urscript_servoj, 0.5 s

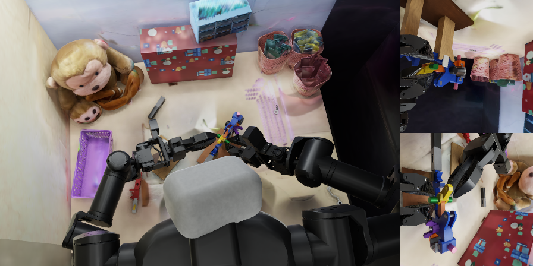R joints -18 -67 48 -134 -57 34 -13, 380 -108 151, 53 52 -67, 73 -69 5, 14. L joints -15 23 -24 -79 108 56 -3, 405 -55 148, 25 -95 -16, 10 -14 99, 26. Camera 6 15 1266, 35 -2 -93, -10 -99 -2
servoj([-0.3114, -1.1688, 0.8298, -2.3375, -1.0029, 0.6021, -0.2281]) # right
rq_move(218) # right
servoj([-0.2607, 0.4052, -0.4273, -1.3736, 1.8767, 0.9845, -0.0572]) # left
rq_move(184) # left

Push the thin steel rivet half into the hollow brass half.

rq_move(255) # right
servoj([-0.2788, 0.3793, -0.4421, -1.3503, 1.8608, 0.9747, -0.0589]) # left
rq_move(192) # left
